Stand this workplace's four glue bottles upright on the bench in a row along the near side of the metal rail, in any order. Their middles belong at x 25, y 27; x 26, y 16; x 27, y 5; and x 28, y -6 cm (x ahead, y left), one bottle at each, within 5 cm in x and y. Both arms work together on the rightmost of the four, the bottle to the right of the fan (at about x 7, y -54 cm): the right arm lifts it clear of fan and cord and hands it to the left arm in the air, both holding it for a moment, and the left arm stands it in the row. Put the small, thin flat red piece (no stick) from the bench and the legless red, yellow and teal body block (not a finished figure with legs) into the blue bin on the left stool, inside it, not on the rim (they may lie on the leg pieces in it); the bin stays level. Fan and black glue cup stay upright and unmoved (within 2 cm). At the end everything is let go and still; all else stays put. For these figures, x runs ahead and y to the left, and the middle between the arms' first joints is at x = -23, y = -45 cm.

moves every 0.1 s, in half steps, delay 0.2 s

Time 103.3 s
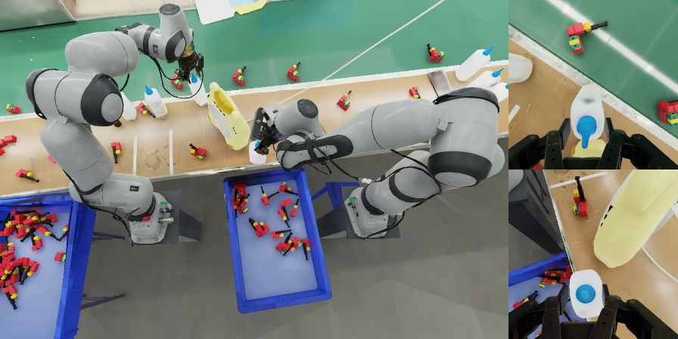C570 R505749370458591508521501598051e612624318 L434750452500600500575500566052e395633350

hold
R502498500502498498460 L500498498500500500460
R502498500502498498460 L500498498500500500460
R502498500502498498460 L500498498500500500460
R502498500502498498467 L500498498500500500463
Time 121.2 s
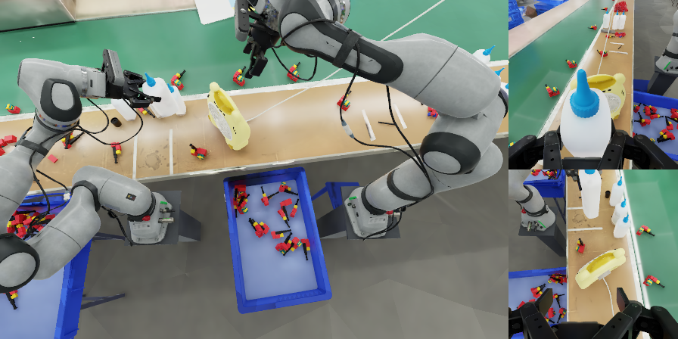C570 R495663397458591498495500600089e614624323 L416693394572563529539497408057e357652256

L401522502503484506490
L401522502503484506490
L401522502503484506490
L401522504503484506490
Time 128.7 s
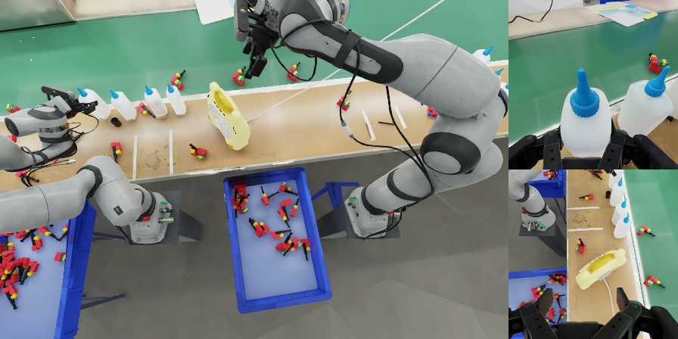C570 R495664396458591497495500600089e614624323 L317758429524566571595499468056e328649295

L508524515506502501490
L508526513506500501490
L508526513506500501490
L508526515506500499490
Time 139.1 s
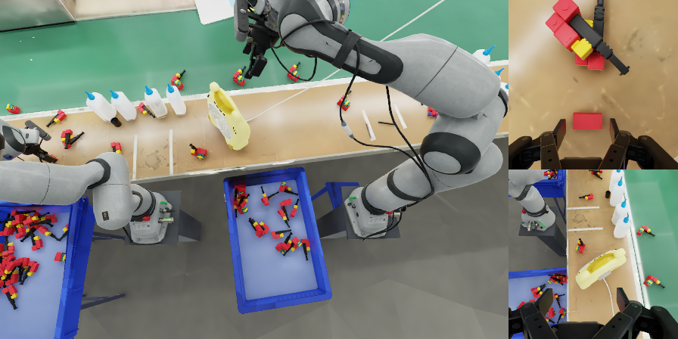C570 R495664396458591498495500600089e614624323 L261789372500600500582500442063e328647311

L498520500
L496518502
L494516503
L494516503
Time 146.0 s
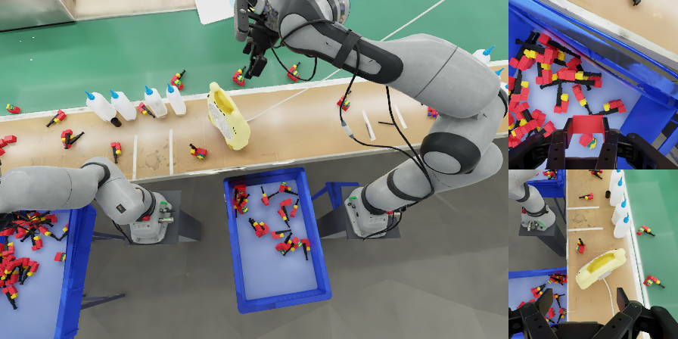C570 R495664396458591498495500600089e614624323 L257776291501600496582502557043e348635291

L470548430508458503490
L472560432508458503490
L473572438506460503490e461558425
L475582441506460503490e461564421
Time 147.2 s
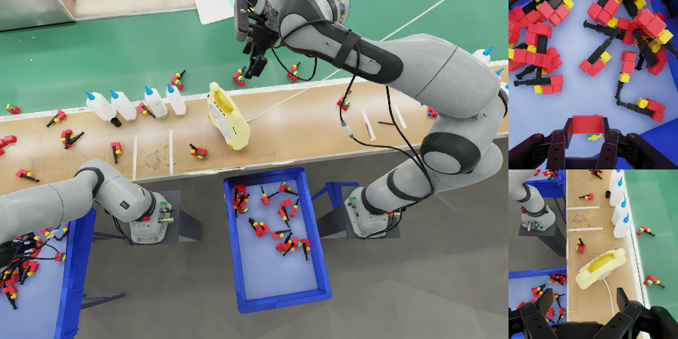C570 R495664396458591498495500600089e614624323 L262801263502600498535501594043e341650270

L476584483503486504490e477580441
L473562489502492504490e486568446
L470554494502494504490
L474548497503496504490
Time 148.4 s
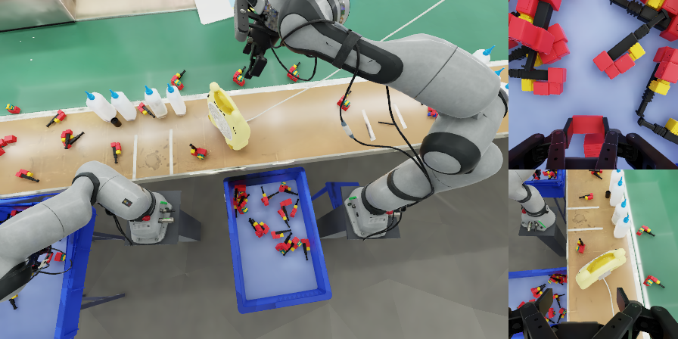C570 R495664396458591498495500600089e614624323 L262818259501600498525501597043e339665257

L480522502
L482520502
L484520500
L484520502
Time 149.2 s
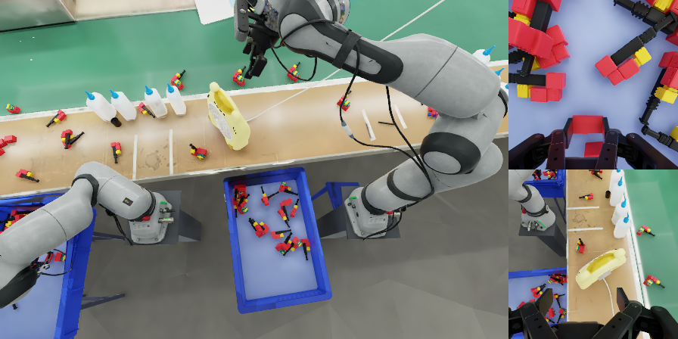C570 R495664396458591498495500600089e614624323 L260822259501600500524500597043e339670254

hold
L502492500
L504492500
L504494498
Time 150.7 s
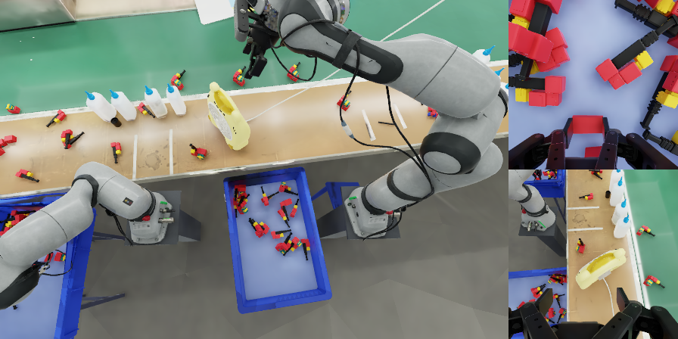C570 R495664396458591498495500600089e614624323 L260822260500600500524500597043e339671254

hold
hold
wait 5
L498500502500500502540
L498498502500500502540
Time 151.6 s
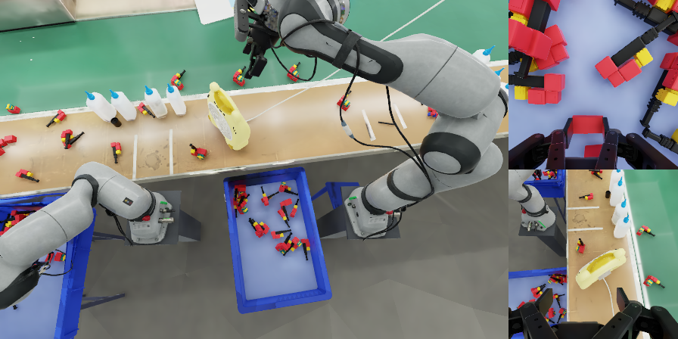C570 R495664396458591498495500600089e614624323 L260822259501600500524500597043e339670254

L498498502500500502540
L498498502500500502539e509506489
L498466502500500502527e524486489
L498434502500500500515
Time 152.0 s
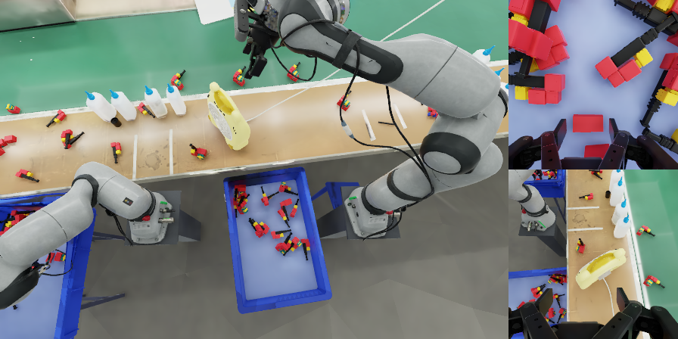C570 R495664396458591498495500600089e614624323 L260822259501600500524500597075e340670254

L500392500
L506362497
L512344499
L518338504
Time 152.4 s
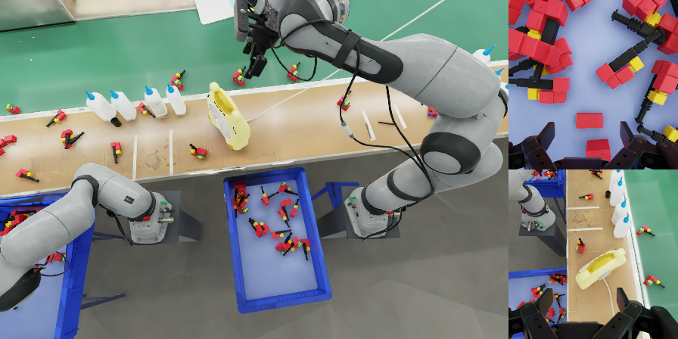C570 R495664396458591498495500600089e614624323 L258811259498600499524501597089e344664254

L519338506
L521342509
L519390508e555440531
L517438508e535468514
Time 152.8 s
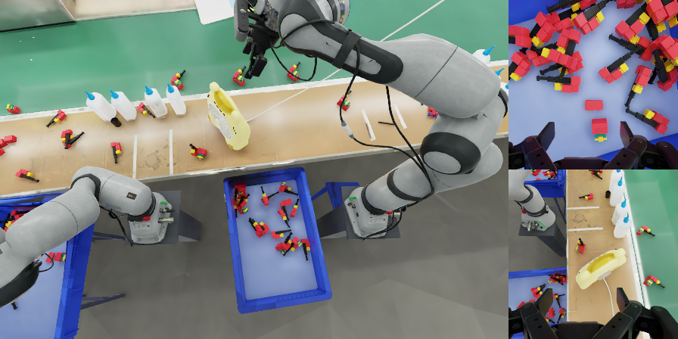C570 R495664396458591498495500600089e614624323 L258787258498600498523502597089e353651259

L513480512506500497500
L506500517510500497500
L502502516510500497500
L497500512510500499500
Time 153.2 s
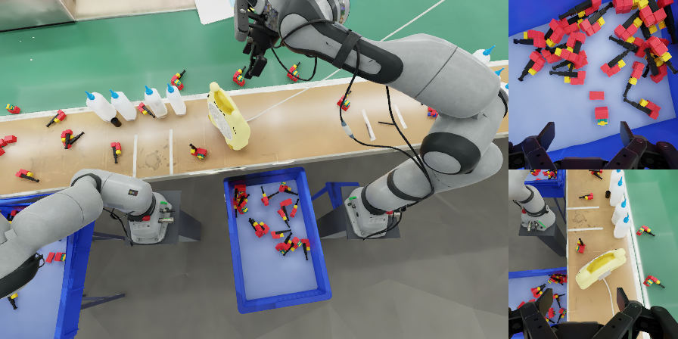C570 R495664396458591498495500600089e614624323 L260779258500600496524504597089e358645263

L493498509506500501500
L491500505
L492502503
L492504501
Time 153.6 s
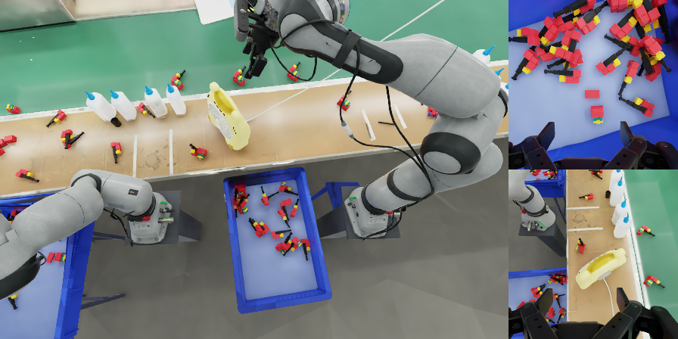C570 R495664396458591498495500600089e614624323 L261779259500600499524501597089e358645262

L492502499
L494500497
L496498498
hold
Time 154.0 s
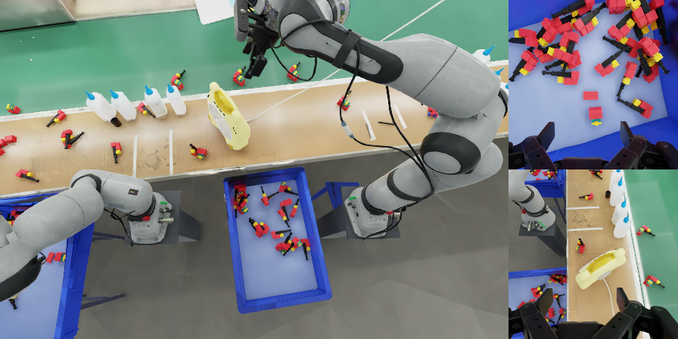C570 R495664396458591498495500600089e614624323 L260779260500600500524500597089e358645262

hold
hold
hold
hold
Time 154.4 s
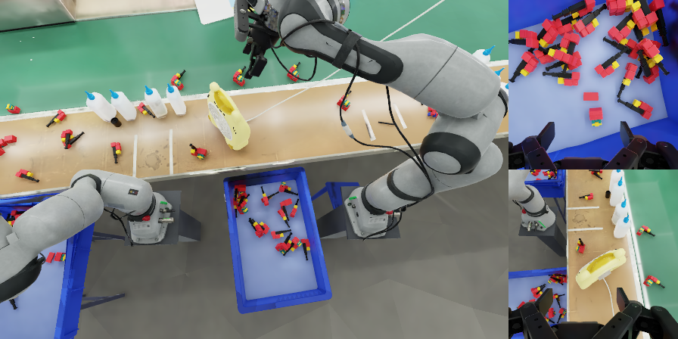C570 R495664396458591498495500600089e614624323 L260779260500600500524500597089e358646261

hold
hold
hold
hold
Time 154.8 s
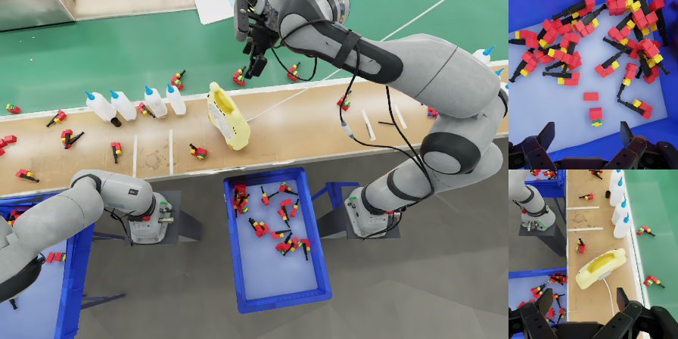C570 R495664396458591498495500600089e614624323 L260779260500600500524500597089e358646261

hold
hold
hold
hold
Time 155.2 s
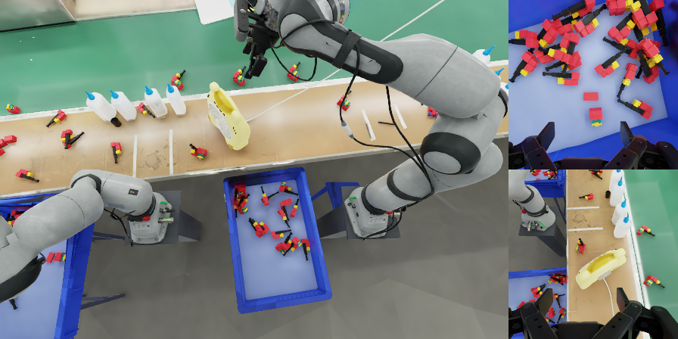C570 R495664396458591498495500600089e614624323 L260779260500600500524500597089e358646261

hold
hold
hold
hold
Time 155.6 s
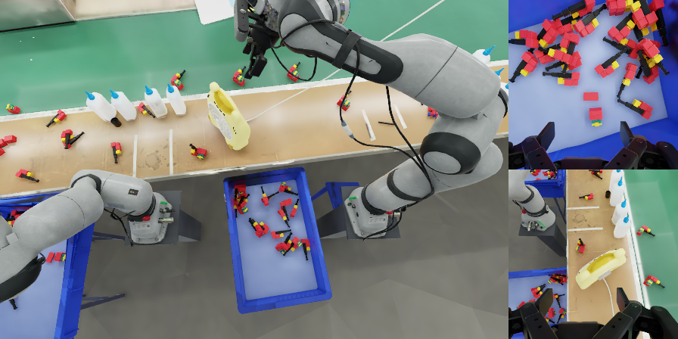C570 R495664396458591498495500600089e614624323 L260779260500600500524500597089e358646261

done
